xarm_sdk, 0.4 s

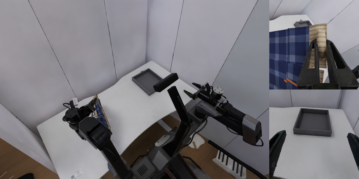R 129 -327 247, 100 3 -8, 3 -100 0, 92. L 403 239 308, 50 -86 -4, -62 -39 69, 12. Camera -181 390 1019, 52 -41 -75, -63 -78 -2
right.set_servo_cartesian([129.3, -327.0, 246.6, 177.2, -85.5, 4.5])
right.set_gripper_position(850)
left.set_servo_cartesian([403.2, 239.3, 307.8, 93.0, -46.6, 27.9])
left.set_gripper_position(107)

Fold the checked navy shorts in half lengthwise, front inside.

left.set_servo_cartesian([388.3, 179.9, 270.2, 95.4, -45.8, 18.8])
left.set_gripper_position(0)
